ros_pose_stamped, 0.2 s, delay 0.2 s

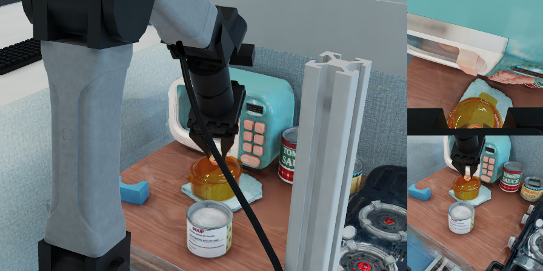R 380 88 75, 48 17 -86, 33 -94 0, 20. Camera -224 -315 511, 71 51 -48, 58 -81 0
pose: {position: {x: 0.3796, y: 0.0884, z: 0.0748}, orientation: {x: -0.951, y: -0.164, z: -0.259, w: 0.044}}
gripper: {position: 0.0203}

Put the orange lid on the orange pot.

pose: {position: {x: 0.3904, y: 0.0741, z: 0.0718}, orientation: {x: -0.951, y: -0.170, z: -0.252, w: 0.048}}
gripper: {position: 0.0147}
